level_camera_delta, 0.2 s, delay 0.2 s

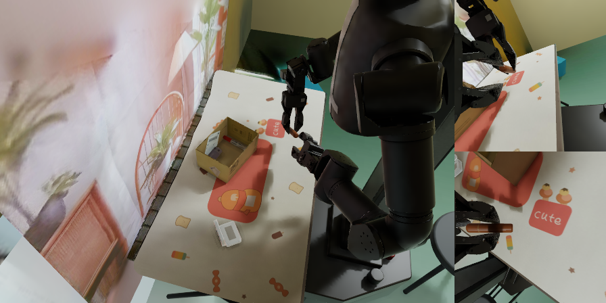R 250 1007 883, 4 94 -33, 99 1 14, 20. L 258 979 805, -11 54 83, -38 75 -54, 38. Camera 1093, 0 79 61, 100 0 0

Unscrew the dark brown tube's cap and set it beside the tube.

R504504501501502498488 L505498508499504505499
